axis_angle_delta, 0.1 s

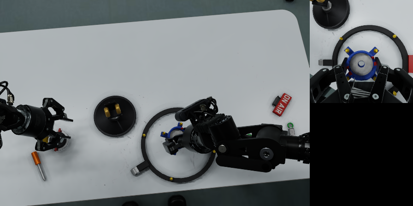R 337 -73 80, 25 32 -91, 40 -90 -20, 61. L 391 229 113, -1 -47 -88, 96 -24 12, 44. Camera 159 14 1044, 28 -4 -96, -13 -99 0

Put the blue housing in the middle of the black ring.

right position: -0.7 -0.5 -2.6; rotation: -0.97 -0.24 0.09 8.0; gripper: 2.1
left position: 0.2 2.5 -1.6; rotation: 0.95 -0.02 -0.31 7.9; gripper: 3.9
